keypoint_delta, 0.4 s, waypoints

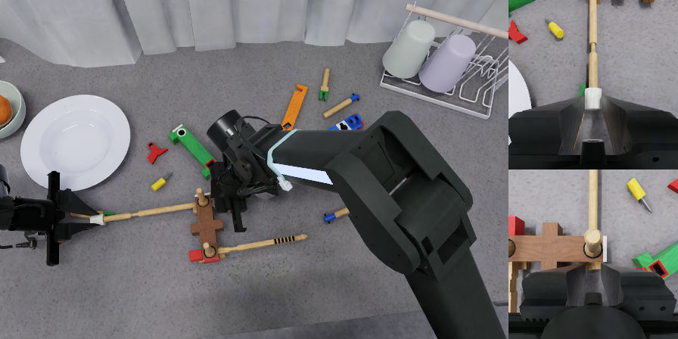R -71 722 231, -43 90 -7, -17 -1 98, 18. L -304 722 191, 62 77 13, 17 3 -99, 19. Camera 756, 1 92 38, 100 -1 0

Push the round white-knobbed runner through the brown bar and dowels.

R500500500499500504501500496 L512500502498500519504501481
